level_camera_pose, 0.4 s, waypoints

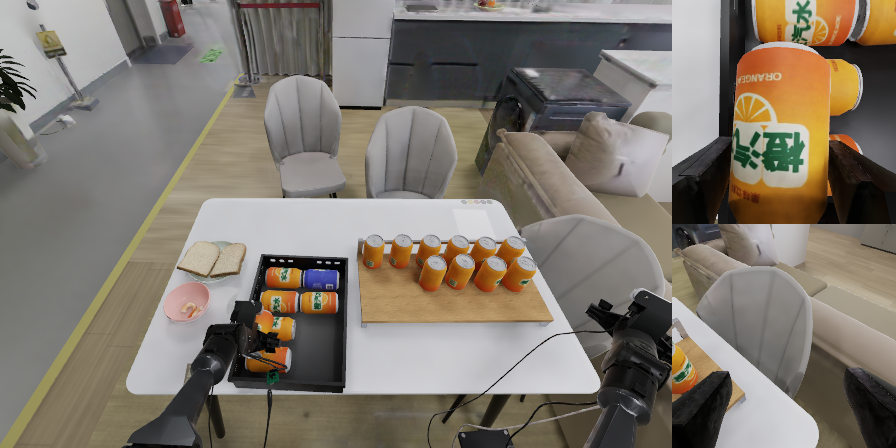R 623 604 321, 67 44 60, 68 -4 -73, 83. L -198 793 360, 4 91 40, 100 0 -9, 65. Camera 895, 1 71 70, 100 -1 0
R656651330567544560568496427083 L450698340504591540600500491065

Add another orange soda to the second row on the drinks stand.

L450686341504582557600501491024
